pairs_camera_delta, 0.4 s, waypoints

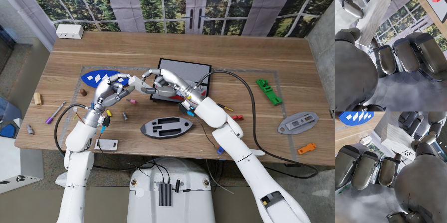R -89 -94 706, -94 25 21, 11 85 -52, 22, tips -64 -148 226, -64 -180 226, -31 -144 132, -12 -150 120, 3 -158 114. L -124 -98 692, 99 -14 -2, -11 -84 53, 22, tips -65 149 220, -65 180 221, -29 146 128, -12 151 120, 5 160 111. Camera 855, -2 -42 -91

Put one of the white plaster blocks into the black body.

R: position x=+1 y=-1 z=+2 rotation rx=-0.3 ry=+0.1 rz=+0.5 grip=-22 index index_x=+0 index_y=+0 index_z=+0 | L: position x=+0 y=+0 z=-2 rotation rx=+0.0 ry=+0.1 rz=+0.0 grip=+18 thumb thumb_x=-4 thumb_y=-7 thumb_z=+2 index index_x=-3 index_y=+7 index_z=+2
